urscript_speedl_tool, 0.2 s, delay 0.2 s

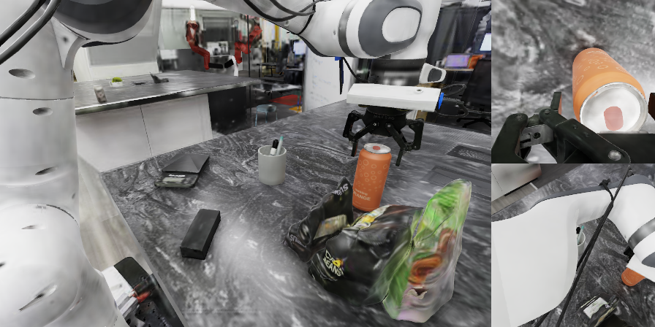R 286 257 500, -1 100 0, -81 0 58, 87. Camera 385, -2 45 89, 100 4 0

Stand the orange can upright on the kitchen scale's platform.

speedl(in_tool([0.001, 0.003, 0.001, 0.00, 0.00, 0.00]), a=5)
rq_move(0)
